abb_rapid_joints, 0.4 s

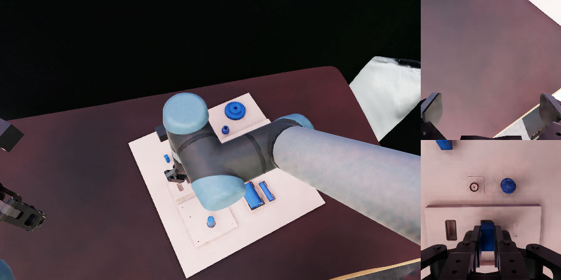R joints -167 -76 123 -138 -90 -2, 428 -17 46, 0 0 -100, 25 -97 0, 11. L joints -203 -118 115 -90 -91 17, 331 254 319, 3 -3 -100, -64 -77 0, 85. Camera 143 4 759, 46 -11 -88, -22 -98 0
T_ROB_R: MoveAbsJ [-167.5,-75.7,123.4,-137.9,-90.0,-1.6], vmax, fine, tool0;
T_ROB_R: g_MoveTo 10.9;
T_ROB_L: MoveAbsJ [-203.1,-117.7,115.4,-90.2,-90.8,17.2], vmax, fine, tool0;
T_ROB_L: g_MoveTo 84.9;

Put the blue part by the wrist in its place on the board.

T_ROB_R: MoveAbsJ [-167.5,-75.2,123.6,-138.5,-90.0,-1.5], vmax, fine, tool0;
T_ROB_R: g_MoveTo 0.3;
T_ROB_L: g_MoveTo 85.0;
